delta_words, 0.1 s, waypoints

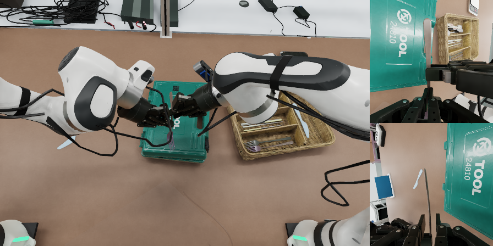R 4 662 370, -71 71 -3, 71 71 3, 22. L -9 659 331, 71 71 1, 71 -71 4, 5. Camera 903, 5 89 45, 100 -6 0

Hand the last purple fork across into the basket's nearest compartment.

R away 1 tipaway 0 close 2 L right 1 tipaway 0 close 5
